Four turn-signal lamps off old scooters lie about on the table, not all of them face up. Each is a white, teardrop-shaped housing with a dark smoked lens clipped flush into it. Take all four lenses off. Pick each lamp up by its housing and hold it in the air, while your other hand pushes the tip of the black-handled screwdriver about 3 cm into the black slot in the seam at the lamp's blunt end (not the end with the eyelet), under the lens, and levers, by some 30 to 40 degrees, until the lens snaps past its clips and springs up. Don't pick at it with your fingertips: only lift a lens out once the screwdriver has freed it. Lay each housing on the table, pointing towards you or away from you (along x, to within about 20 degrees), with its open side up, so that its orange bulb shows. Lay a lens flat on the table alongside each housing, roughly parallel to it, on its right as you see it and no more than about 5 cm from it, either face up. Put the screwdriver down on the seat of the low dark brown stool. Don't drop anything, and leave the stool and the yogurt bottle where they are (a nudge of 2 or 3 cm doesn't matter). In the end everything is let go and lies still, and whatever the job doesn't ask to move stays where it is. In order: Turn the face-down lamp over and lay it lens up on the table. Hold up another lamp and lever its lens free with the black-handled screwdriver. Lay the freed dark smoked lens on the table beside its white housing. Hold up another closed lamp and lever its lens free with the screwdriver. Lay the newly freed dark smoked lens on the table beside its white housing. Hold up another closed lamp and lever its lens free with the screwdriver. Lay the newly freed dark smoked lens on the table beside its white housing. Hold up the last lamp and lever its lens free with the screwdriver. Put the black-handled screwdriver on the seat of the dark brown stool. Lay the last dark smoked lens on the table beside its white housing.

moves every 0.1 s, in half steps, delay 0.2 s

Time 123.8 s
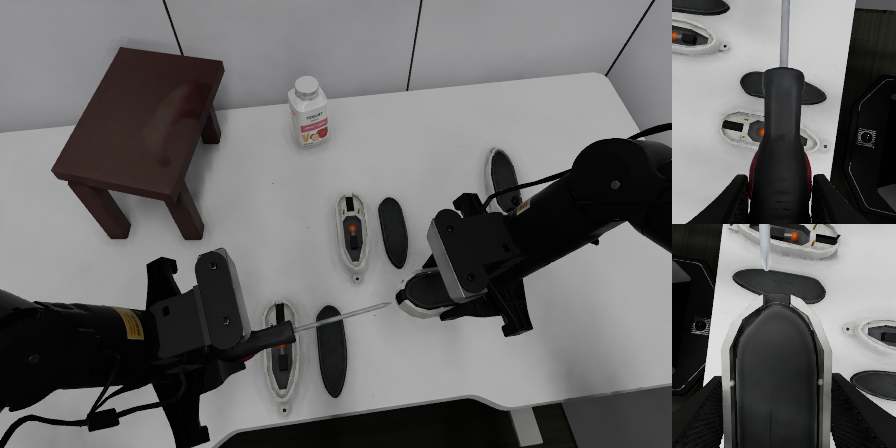C559 R520626303454589496474490596049 L467622285541588525530513405032

L500512498
R502496500 L498508502
R500492500 L498504502
R500490500 L498504504
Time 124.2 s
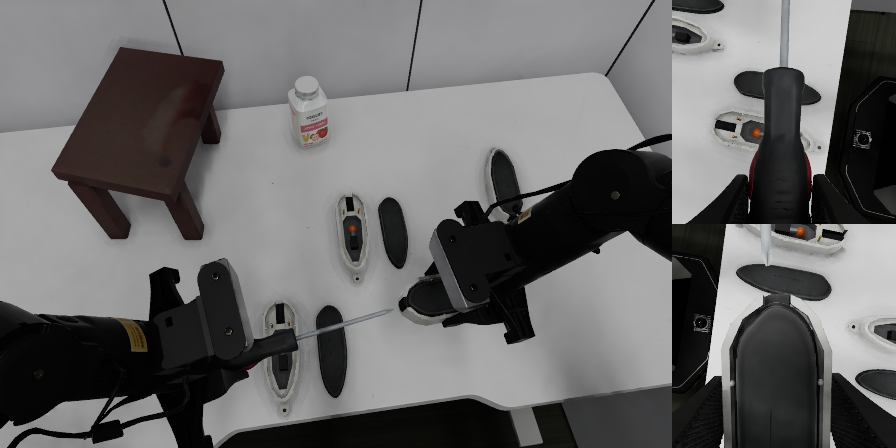C559 R521628303454589497474490596049 L467624285541588525530513405032

R500492500 L498506504
R502492500 L498506504
R502492500 L498506504
R502492500 L498506504
R500492500 L498504504
R500492502 L498504504
R500492502 L498506504
R500494502 L498506504
R500494502 L498504504
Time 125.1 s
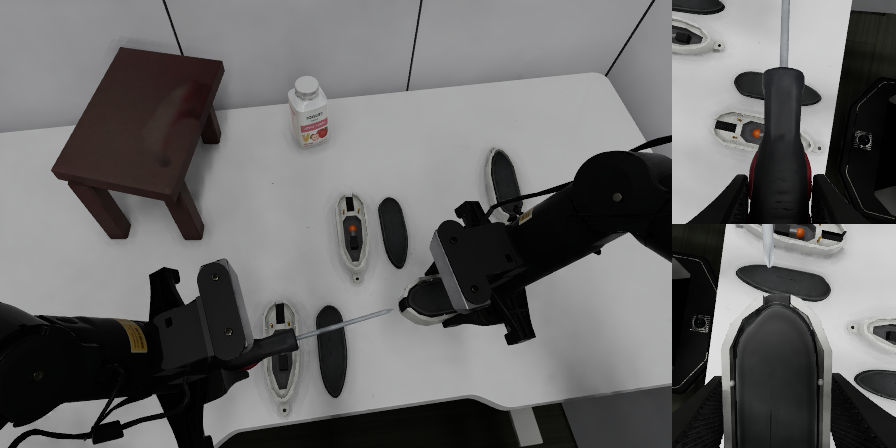C559 R521627302454589497474489596049 L467624285541588525530513406032

R502494502 L498504504
R502494502 L498506502
R500494502 L498506504
R500494502 L498506504
R500494500 L498504504
R500494502 L498504504
R500494502 L498504504
R502494502 L498504504
R500494502 L498504504
R500494502 L498504502
R502494502 L498504502
R500494502
R500494502
R500494502
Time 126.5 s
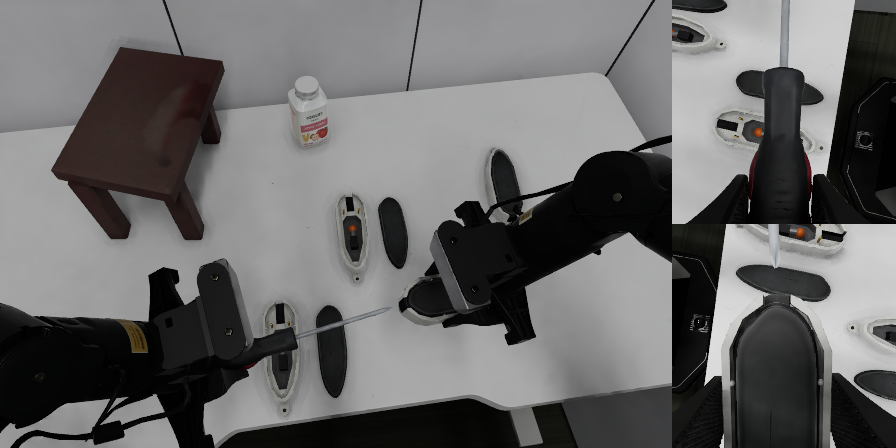C559 R521627302454589497474489596049 L467624285540588526531514406032

R500492500
R498492498502498500490 L500502498
R497492496 L502500498
R495492495502496500490 L502500498
R496492498
R500492500
R500492500
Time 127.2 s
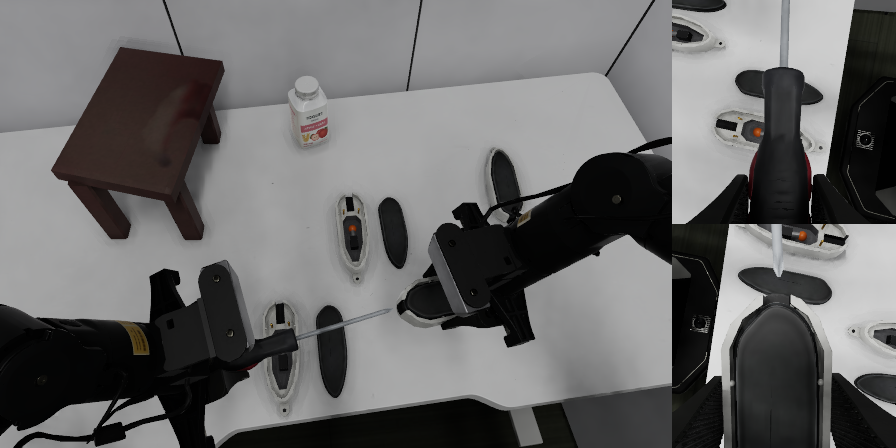C559 R520627302454589497472489595049 L467624285540588526531514406032

R500492500
R500492500
R500492502
R500494502
R500494502
R502494500
R502494500
R500494500
R500496500
R500496500
R502496500
R502496502
R502496502
R502496500
R502496500
R502496502
R502496502
R502496500
R502496500
R502496502
R502496502
R502496500
R498496498 L502500496500502500490
R495496493500496500490 L505500495
R491496491500494500490 L507500495500504500490
R491496489500494500490 L507500495
R491496489500494500490 L505500495500504500490
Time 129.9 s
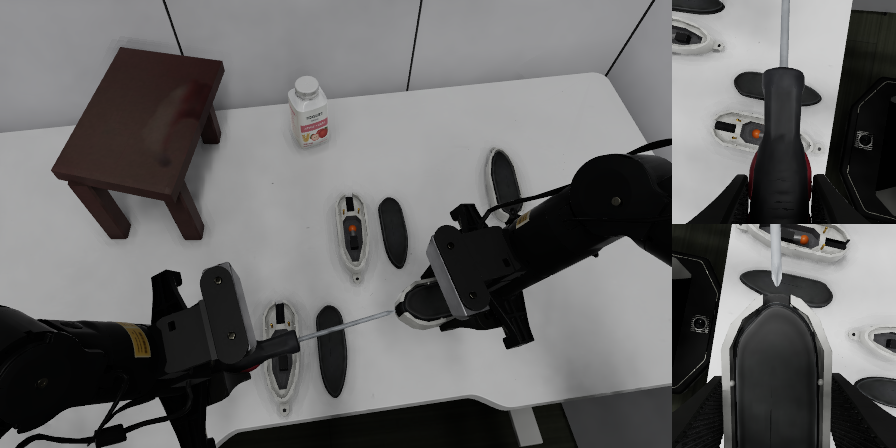C559 R519627301453588497471488595049 L468624284541588526530514406032

R491496489502494500490 L507500495
R491496489502494500490 L507500495500504500490
R490496487500492500490 L507500493500506500490
R489494489500494500490 L512500498
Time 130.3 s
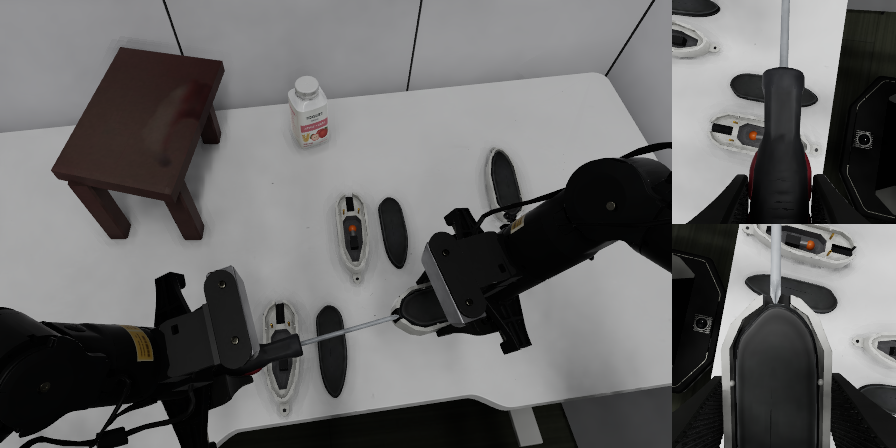C559 R518627299454589496468488594049 L468624284541588525528514405032

R489494489 L516500500
R489494491 L522500503
R489492493 L526502505
R489492495 L527500509
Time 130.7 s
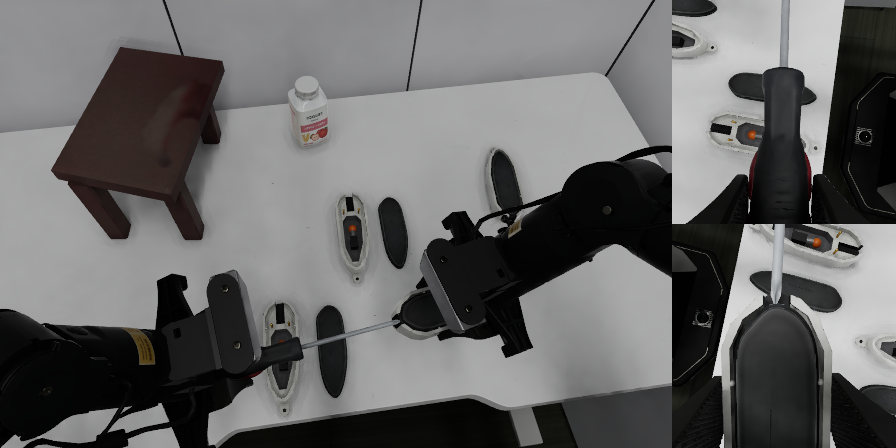C559 R519627299456590495466488593049 L468624283540588525527515405032

R500500500500500500490 L500500500500500500490
R500500500 L500500500
hold
R496498500
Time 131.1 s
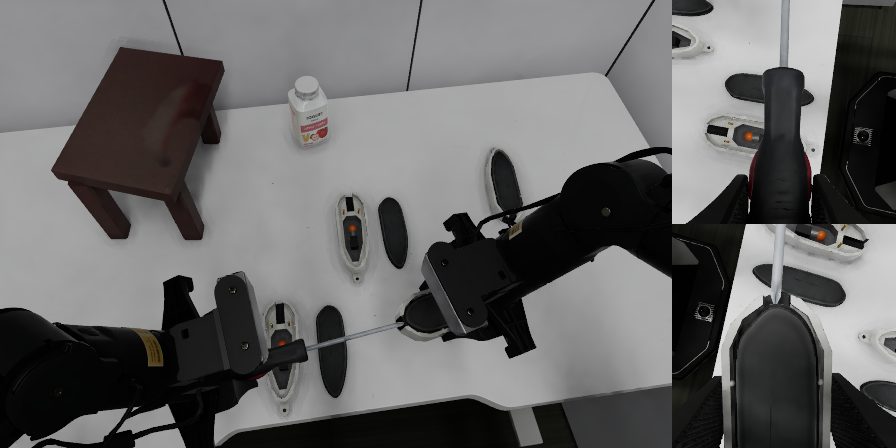C559 R520628299457590495465488593049 L469625283540588525527514405032

hold
R500498502 L500502502
R503498506500504502490 L500500504
R505498509 L498500504500498500490
R507498511500506500490 L498500504
R509498511500506500490 L496502503
R510498513500508500490 L495502505498496500490
R509500511 L496502503
